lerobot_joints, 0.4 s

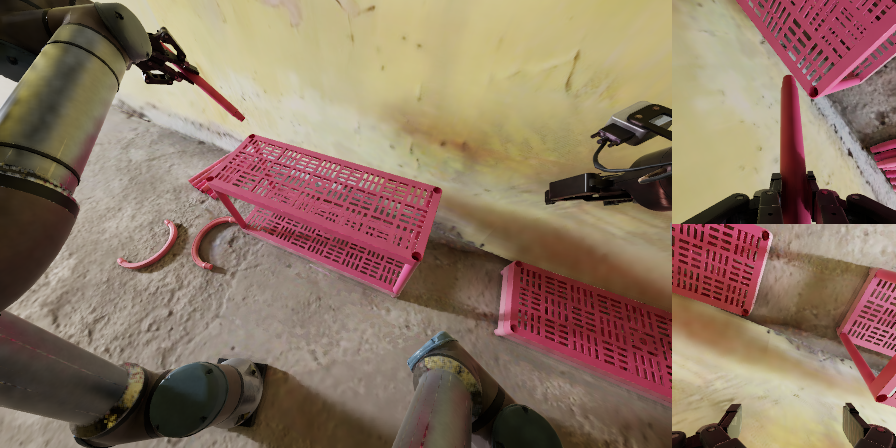R joints 45 -127 110 -94 -71 -42, 370 -365 435, 47 -1 -88, -1 100 -2, 87. L joints 104 -74 67 -112 -122 -25, 686 466 483, 52 -42 -74, -33 70 -63, 24. Camera 74 1 774, 53 10 -84, 11 -99 -5
{"right_j1.pos": 45.1, "right_j2.pos": -126.7, "right_j3.pos": 109.5, "right_j4.pos": -93.7, "right_j5.pos": -71.2, "right_j6.pos": -41.6, "right_grip.pos": 99, "left_j1.pos": 104.3, "left_j2.pos": -73.8, "left_j3.pos": 67.4, "left_j4.pos": -111.8, "left_j5.pos": -122.5, "left_j6.pos": -24.5, "left_grip.pos": 27}

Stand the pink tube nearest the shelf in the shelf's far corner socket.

{"right_j1.pos": 45.1, "right_j2.pos": -126.7, "right_j3.pos": 109.5, "right_j4.pos": -93.7, "right_j5.pos": -71.2, "right_j6.pos": -41.6, "right_grip.pos": 99, "left_j1.pos": 100.6, "left_j2.pos": -76.6, "left_j3.pos": 69.2, "left_j4.pos": -114.8, "left_j5.pos": -120.9, "left_j6.pos": -7.6, "left_grip.pos": 0}
